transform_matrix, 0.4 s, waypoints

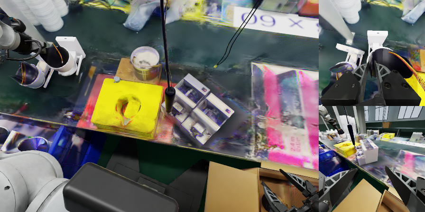R 256 -376 199, 59 68 -43, 75 -66 -4, 82. L 387 622 207, 40 13 -91, 38 -92 3, 16. Camera 115 -32 818, 35 14 -93, 38 -92 0
right matrix: 0.313 0.746 0.587 0.256 0.303 -0.665 0.683 -0.376 0.900 -0.036 -0.434 0.199; gripper: 0.082
left matrix: 0.831 0.384 0.403 0.387 0.361 -0.923 0.134 0.622 0.423 0.034 -0.905 0.207; gripper: 0.016

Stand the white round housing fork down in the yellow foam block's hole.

right matrix: 0.279 0.789 0.548 0.254 0.299 -0.613 0.731 -0.351 0.912 -0.040 -0.407 0.202
left matrix: 0.811 0.399 0.428 0.385 0.394 -0.913 0.105 0.612 0.432 0.084 -0.898 0.212; gripper: 0.000
